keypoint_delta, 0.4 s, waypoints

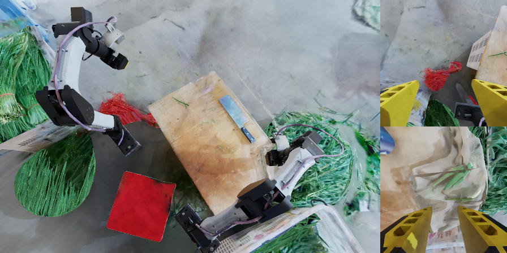R 382 860 95, -3 100 -3, 100 3 7, 45. L -312 699 513, 27 91 32, 78 -1 -62, 94. Camera 898, 0 96 28, 100 0 0

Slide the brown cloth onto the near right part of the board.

R498494481501503505510499505 L500500500504500497497500503
